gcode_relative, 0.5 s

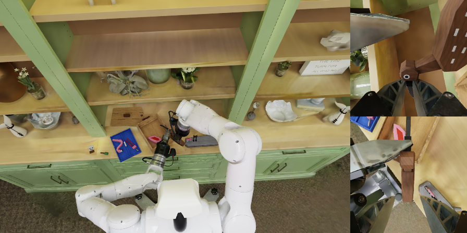R 459 -42 196, 9 13 -99, 80 -60 -1, 45. L 506 34 200, 94 -33 10, 16 16 -97, 9. Camera -85 4 1265, 54 -2 -84, -7 -100 -2

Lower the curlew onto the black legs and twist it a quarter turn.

T1 G91 G1 X0.2 Y-0.5 Z-0.2
T2 G91 G1 X-0.2 Y-2.5 Z1.3 A1.5 B-0.5 C1.6 S0.0
